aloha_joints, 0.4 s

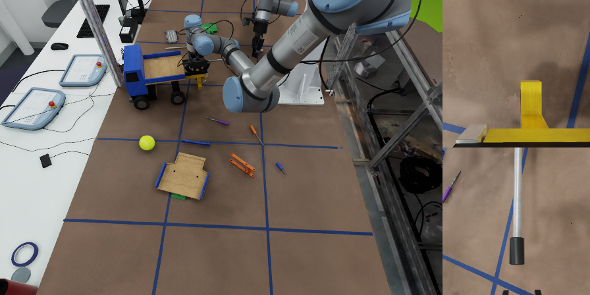R joints 11 -87 118 -43 92 76, 236 -132 119, 15 53 -84, 21 -84 -50, 30. L joints -36 -148 -69 -94 -115 -167, 543 13 77, 0 -2 -100, 97 23 0, 20. Camera 379 1118 998, 2 -57 -82, -100 -3 0
[-0.632, -2.590, -1.197, -1.643, -2.003, -2.919, 0.23, 0.186, -1.513, 2.059, -0.749, 1.597, 1.325, 0.34]

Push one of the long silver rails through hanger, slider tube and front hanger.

[-0.635, -2.576, -1.200, -1.684, -2.008, -2.920, 0.00, 0.210, -1.498, 2.043, -0.740, 1.608, 1.324, 0.00]
